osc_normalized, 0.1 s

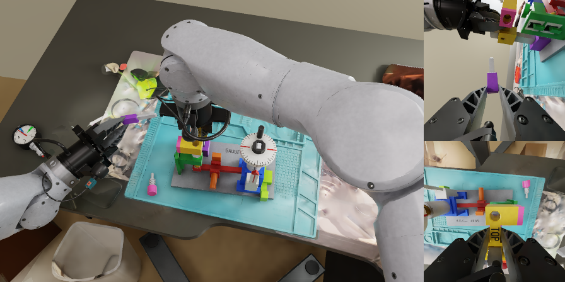R 442 129 144, 2 0 -100, -2 100 0, 16. L 450 306 141, 83 -56 7, -4 -18 -98, 20. Camera 83 40 790, 47 7 -88, 16 -99 0

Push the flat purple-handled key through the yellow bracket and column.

[0.000, 0.000, 0.000, 0.000, 0.000, 0.000, 1.00, 0.018, -0.057, -0.005, 0.067, -0.009, -0.041, 1.00]
